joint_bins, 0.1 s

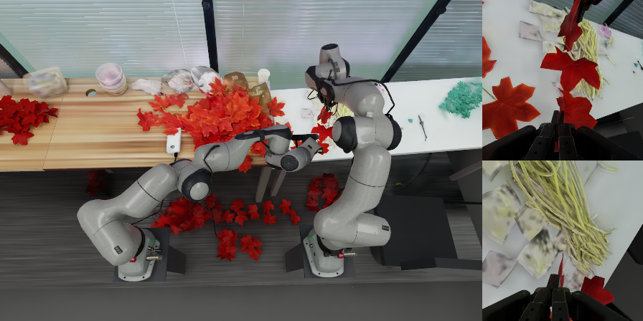R joints -9 42 9 -79 -20 104 55, 659 -509 136, -26 -24 -93, -71 -61 36, 2. L joints -46 78 -37 -46 88 151 -106, 442 -417 108, 52 -54 -66, -23 -83 50, 3. Camera -175 -14 1323, 41 -3 -91, -2 -100 2

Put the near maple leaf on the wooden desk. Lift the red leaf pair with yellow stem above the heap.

128 128 128 127 128 128 128 0 128 129 128 129 127 128 129 0
